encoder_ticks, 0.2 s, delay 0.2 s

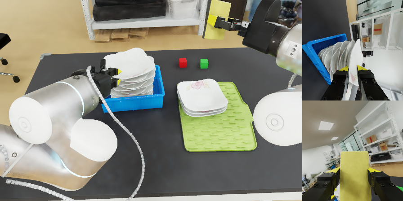R joints 28 -38 -12 122 -18 131 0, 711 -158 347, 77 64 -7, 56 -72 -40, 56. L joints 6 -56 -7 117 -6 141 -32, 714 139 164, 85 -34 -41, 38 -15 91, 17. Camera 91 32 686, 70 0 -71, -3 -100 -3
2367,1615,1912,3432,1846,3544,2049,56,2122,1413,1973,3377,1983,3649,1687,17

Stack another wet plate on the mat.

2367,1615,1912,3432,1846,3544,2049,15,2117,1411,1972,3372,1975,3650,1688,0
